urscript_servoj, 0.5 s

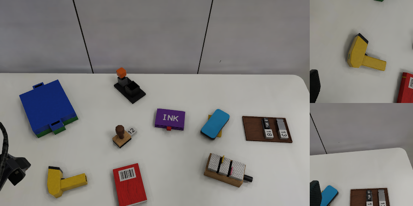R joints -1 44 -51 -5 36 5, 272 -334 364, 89 -10 -45, -11 -99 1, 100. L joints -4 30 -31 4 57 -45, 166 309 216, 60 -2 -80, 50 -77 39, 100. Camera -2 20 688, 59 -1 -80, -2 -100 0
servoj([-0.0246, 0.7654, -0.8846, -0.0953, 0.6333, 0.0924]) # right
rq_move(0) # right
servoj([-0.0661, 0.5289, -0.5427, 0.0675, 0.9999, -0.7833]) # left
rq_move(0) # left

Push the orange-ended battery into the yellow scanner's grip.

servoj([0.0452, 0.9875, -1.0073, -0.1340, 0.4776, 0.1161]) # right
servoj([-0.0694, 0.6973, -0.5605, 0.0162, 0.9322, -0.9621]) # left
